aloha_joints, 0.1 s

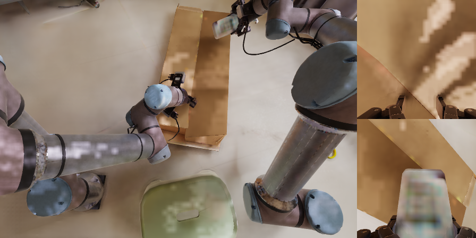R joints 87 -55 79 -139 -65 66, 809 -219 178, 41 39 -83, 77 34 54, 75. L joints 27 -70 125 -178 -75 -21, 446 -20 84, 47 -36 -81, 61 80 0, 50. Camera 76 1 756, 35 4 -94, 5 -100 -2
[0.466, -1.215, 2.187, -3.114, -1.312, -0.369, 0.57, 1.521, -0.951, 1.371, -2.427, -1.136, 1.151, 0.86]

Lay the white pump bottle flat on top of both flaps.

[0.466, -1.215, 2.187, -3.114, -1.312, -0.369, 0.57, 1.595, -0.995, 1.330, -2.198, -1.050, 1.508, 0.41]
